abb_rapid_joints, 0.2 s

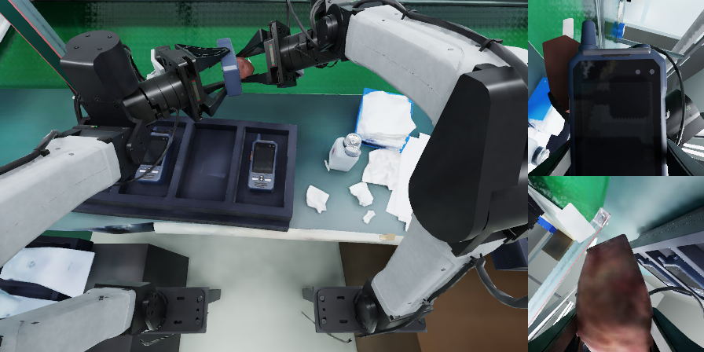R joints 13 112 90 -31 -54 92, 431 29 190, 17 87 -46, -79 -16 -59, 42. L joints -4 81 42 28 46 -96, 386 62 227, 63 -76 -14, 27 5 96, 54. Camera 47 -3 546, 40 -1 -92, 0 -100 1
T_ROB_R: MoveAbsJ [13.1,111.8,90.2,-30.5,-54.3,92.0], vmax, fine, tool0;
T_ROB_R: g_MoveTo 42.0;
T_ROB_L: MoveAbsJ [-4.3,81.4,42.0,27.6,45.8,-95.5], vmax, fine, tool0;
T_ROB_L: g_MoveTo 54.1;

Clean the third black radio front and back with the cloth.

T_ROB_R: MoveAbsJ [15.5,102.9,82.8,-30.1,-54.7,93.3], vmax, fine, tool0;
T_ROB_R: g_MoveTo 0.0;
T_ROB_L: MoveAbsJ [-4.1,81.4,42.0,27.8,46.0,-95.2], vmax, fine, tool0;
T_ROB_L: g_MoveTo 13.2;
